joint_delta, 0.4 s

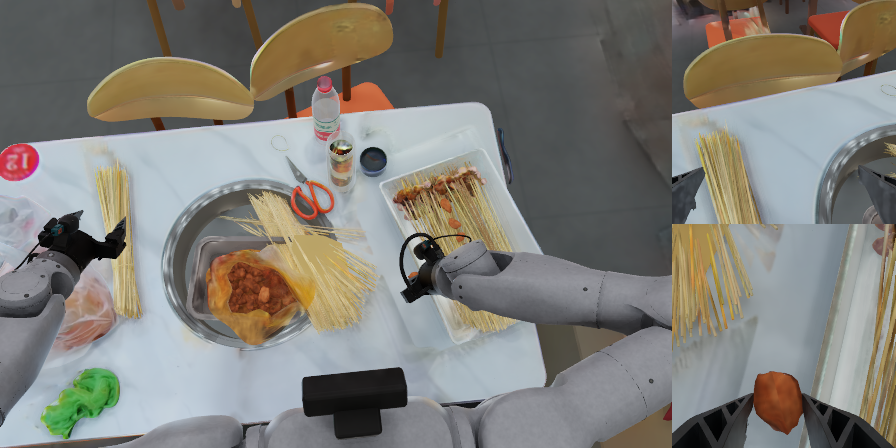R joints 2 -21 -37 -127 107 31 -33, 317 -162 113, 27 22 -94, 49 -87 -6, 25. L joints 76 11 -44 -100 -88 1 -10, 457 430 233, 79 -20 -58, -25 -97 -2, 82. Camera 9 17 1285, 35 -2 -94, -10 -100 -1

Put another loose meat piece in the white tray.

R511640487504439525560496 L500500500500500500500501
